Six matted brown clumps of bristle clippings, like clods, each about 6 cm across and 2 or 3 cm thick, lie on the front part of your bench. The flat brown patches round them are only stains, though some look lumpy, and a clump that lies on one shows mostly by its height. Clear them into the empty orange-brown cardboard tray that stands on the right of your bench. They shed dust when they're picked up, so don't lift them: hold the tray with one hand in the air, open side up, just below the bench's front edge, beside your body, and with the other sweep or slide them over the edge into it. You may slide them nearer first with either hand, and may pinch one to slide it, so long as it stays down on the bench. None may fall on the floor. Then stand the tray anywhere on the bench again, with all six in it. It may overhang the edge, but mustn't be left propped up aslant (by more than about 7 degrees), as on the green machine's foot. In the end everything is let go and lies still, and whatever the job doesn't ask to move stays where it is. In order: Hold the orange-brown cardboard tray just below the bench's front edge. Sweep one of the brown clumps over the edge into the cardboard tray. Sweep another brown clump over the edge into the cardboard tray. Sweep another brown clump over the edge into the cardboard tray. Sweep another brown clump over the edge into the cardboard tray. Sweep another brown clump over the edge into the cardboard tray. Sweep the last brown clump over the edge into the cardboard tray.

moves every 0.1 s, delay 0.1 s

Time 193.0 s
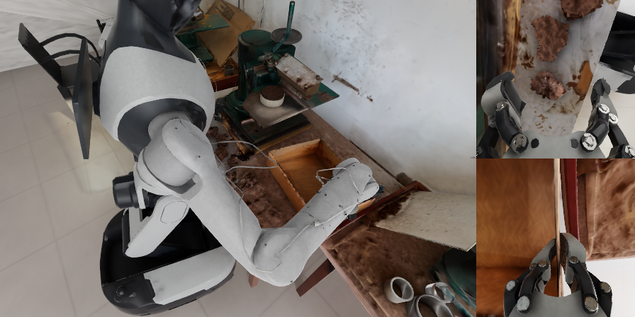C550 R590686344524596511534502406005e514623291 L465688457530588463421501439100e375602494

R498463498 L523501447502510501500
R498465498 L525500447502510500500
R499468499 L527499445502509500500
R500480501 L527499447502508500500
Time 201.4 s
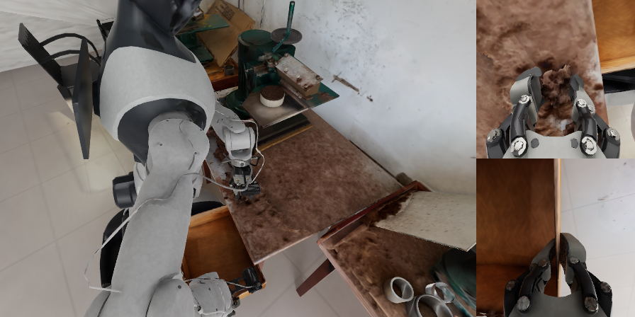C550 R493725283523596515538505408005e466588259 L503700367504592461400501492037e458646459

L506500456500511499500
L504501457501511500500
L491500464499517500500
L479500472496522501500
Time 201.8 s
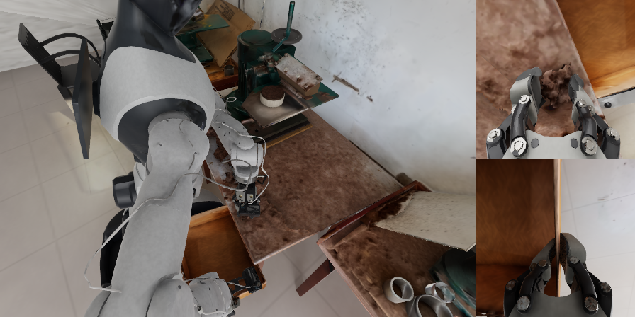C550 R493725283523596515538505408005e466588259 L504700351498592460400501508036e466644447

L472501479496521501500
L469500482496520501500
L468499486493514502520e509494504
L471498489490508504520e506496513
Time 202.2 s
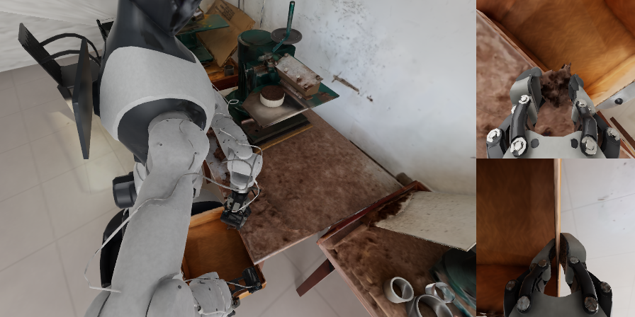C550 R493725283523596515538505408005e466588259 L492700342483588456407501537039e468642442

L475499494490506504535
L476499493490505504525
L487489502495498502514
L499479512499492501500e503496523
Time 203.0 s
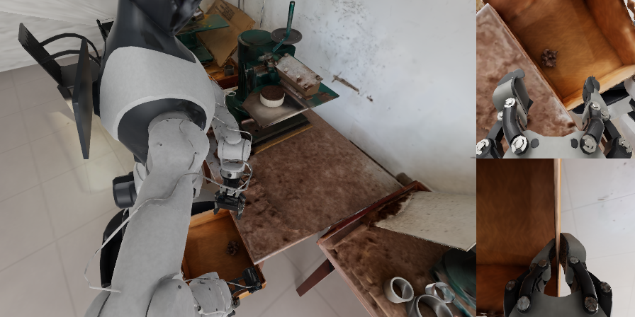C550 R493725283523596515538505408005e466588259 L489693350493582444401501514077e465643459

L518494536504472500500
L514495536503472500500
L506496542504479501500e471506521
L500497548505486502500e475501524
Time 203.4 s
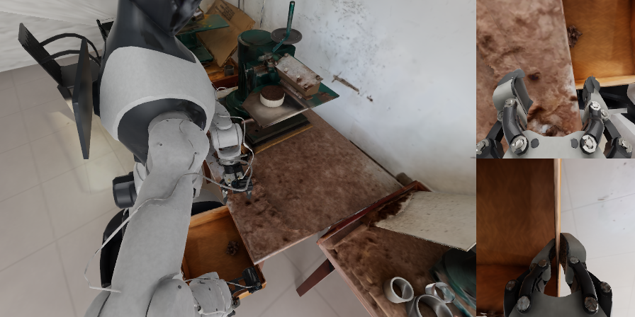C550 R493725283523596515538505408005e466588259 L496691366515586451403502474077e455645470

L493497556506490503500
L485498564508493503500
L485498552507496503500
L488498536504497502500
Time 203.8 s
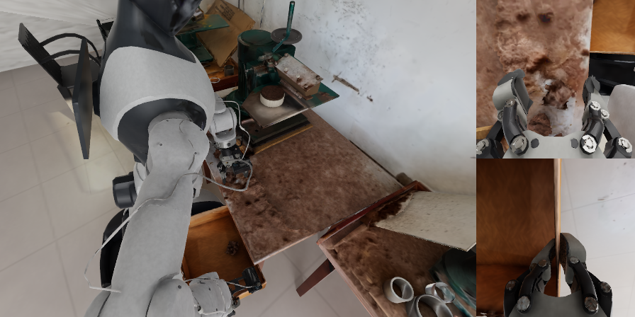C550 R493725283523596515538505408005e466588259 L492691392517591463408501461077e445643483

L495498517
L497499505
L499499498
L499499498
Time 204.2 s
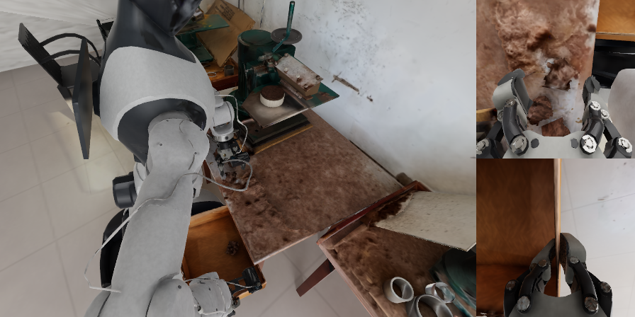C550 R493725283523596515538505408005e466588259 L491690397517592465409501460077e442641488

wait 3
L499509499
L498518498
L497525500
L498525499
L498516500501500501460
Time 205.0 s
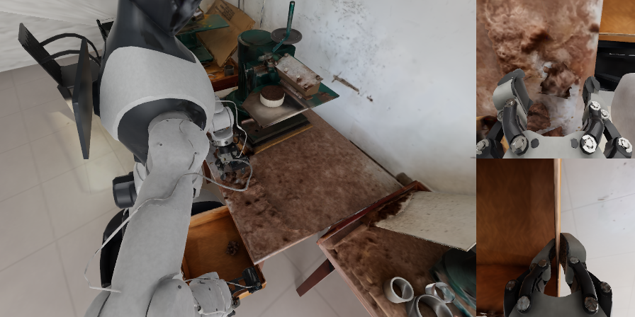C550 R493725283523596515538505408005e466588259 L491698396517592464409501459077e441641487

L498506500501500500460
L500501500500501500461
L499501500500501500479
L501501501500500500490
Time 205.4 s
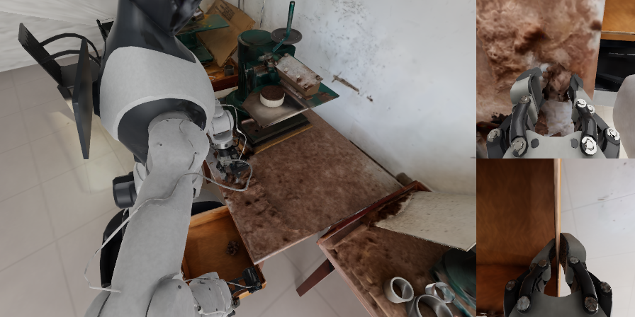C550 R493725283523596515538505408005e466588259 L490699395517592464408501460030e440642487

L501501502
hold
hold
L501500500500500500507
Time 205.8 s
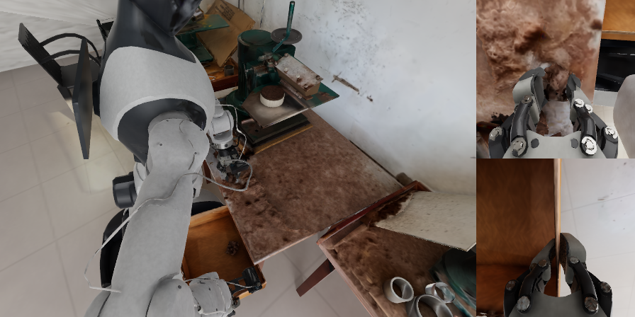C550 R493725283523596515538505408005e466588259 L490700396517592464408501460029e442642485

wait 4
L504499489500503500500
L508499479500506500500
L514499467500509500506
L517501459501511500500
L519501455501512499500
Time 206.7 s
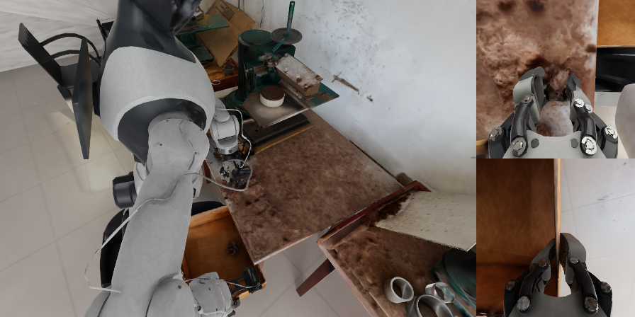C550 R493725283523596515538505408005e466588259 L495699383512592462404501471028e450644477

L519501456500513500500
L518501457500512500504
L519501457501511499500
L515502458501511500500
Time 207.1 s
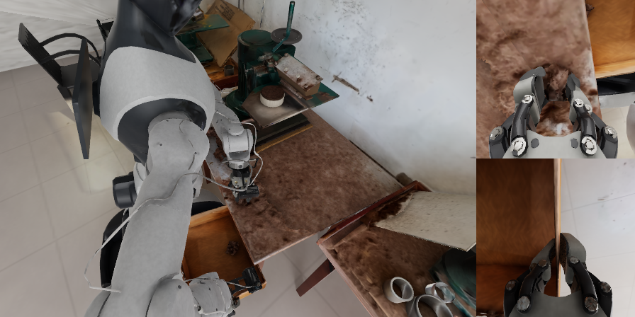C550 R493725283523596515538505408005e466588259 L502700367506592461401501487027e462644462

L513501460500510500500
L507501461500510500500
L502501461500511500500
L489501467498516500500
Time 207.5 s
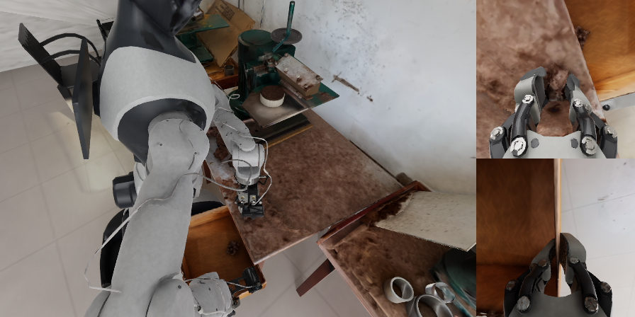C550 R493725283523596515538505408005e466588259 L506700350500592460400501503026e470641447

L478501475497520501500
L471502482497520501500
L470501484496519500500
L470500487493514502522
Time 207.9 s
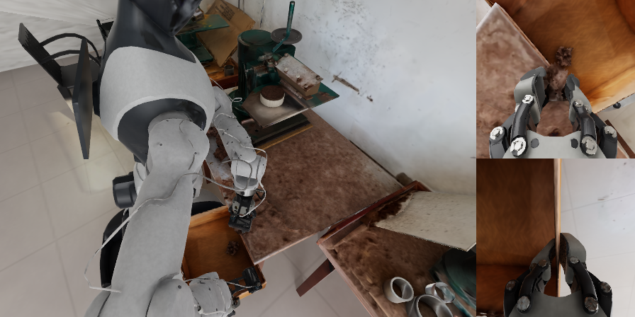C550 R493725283523596515538505408005e466588259 L496700338486589457406501533026e472638440

L471499490490508504522
L472500492490505504536
L472500492490505504524
L486490501494499503514e503499517
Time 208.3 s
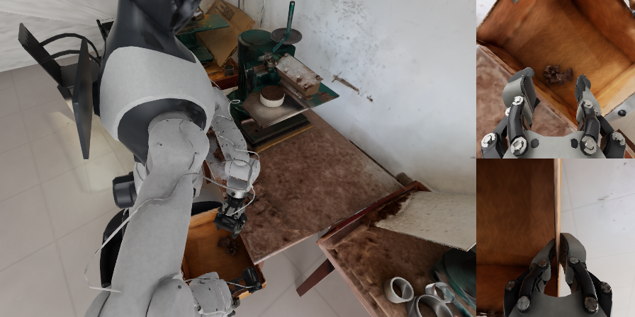C550 R493725283523596515538505408005e466588259 L486699334477581446409502542066e471640443

L499481512499493501500e506496523
L514482524502485498500
L518486529503477499500
L519492534504474501500
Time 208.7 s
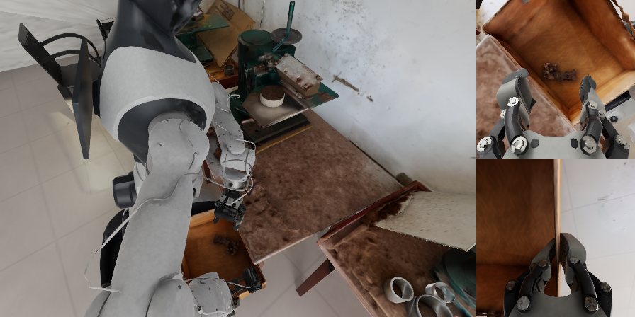C550 R493725283523596515538505408005e466588259 L490693343489582443402501520068e469641453

L518493534503473501500
L517495536503472500500e471513523
L515496536503473500500e470513519
L509496537503478501500
